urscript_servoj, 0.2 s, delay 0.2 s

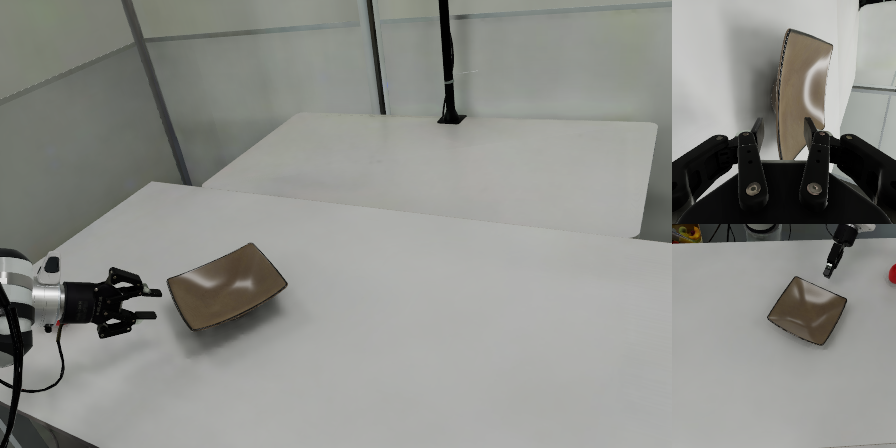R joints 22 4 31 -139 -82 121 47, 450 295 90, 78 -33 -53, 48 -21 85, 47. Camera 49 -609 744, 62 58 -52, 59 -79 -18
servoj([0.3836, 0.0621, 0.5392, -2.4278, -1.4321, 2.1084, 0.8116])
rq_move(122)

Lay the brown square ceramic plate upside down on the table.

servoj([0.3342, 0.1975, 0.4784, -2.3493, -1.5581, 2.1432, 0.8379])
